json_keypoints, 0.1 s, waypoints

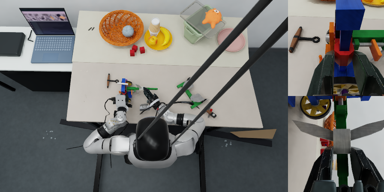R 314 33 87, 80 60 0, 1 -2 100, 22. L 286 147 83, 94 -4 -35, -3 -100 5, 22. Camera -37 39 1046, 31 0 -95, 1 -100 1
{"right": {"points": [218.5, -38.7, 87.1, 314.1, 33.8, 66.0, 314.7, 33.1, 107.8]}, "left": {"points": [173.7, 151.8, 124.6, 285.6, 125.9, 84.1, 286.7, 167.8, 82.2]}}

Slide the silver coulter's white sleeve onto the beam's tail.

{"right": {"points": [218.3, -27.7, 87.0, 313.9, 44.9, 76.7, 314.0, 44.8, 96.7]}, "left": {"points": [173.5, 152.6, 124.5, 285.6, 137.1, 83.4, 286.2, 157.1, 82.5]}}
